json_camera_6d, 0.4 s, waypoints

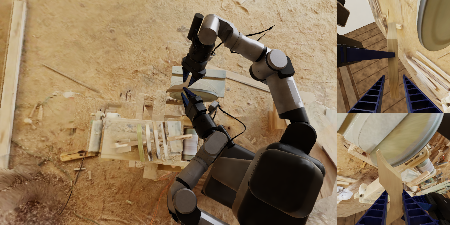R 86 -135 1057, -20 57 79, 70 65 -30, 27. L 68 -94 1031, -38 -79 48, -19 57 80, 37. Camera 1172, 0 -16 -99
{"right": {"position": [0.086, -0.135, 1.057], "rotation": [0.692, -0.494, 0.527, 0.695, 0.653, -0.301], "gripper": 0.027}, "left": {"position": [0.068, -0.094, 1.031], "rotation": [0.906, -0.207, 0.368, -0.192, 0.573, 0.796], "gripper": 0.037}}

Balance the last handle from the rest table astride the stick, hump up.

{"right": {"position": [0.086, -0.135, 1.057], "rotation": [0.692, -0.493, 0.528, 0.695, 0.653, -0.301], "gripper": 0.000}, "left": {"position": [0.061, -0.106, 1.040], "rotation": [0.906, -0.210, 0.368, -0.190, 0.574, 0.796], "gripper": 0.038}}
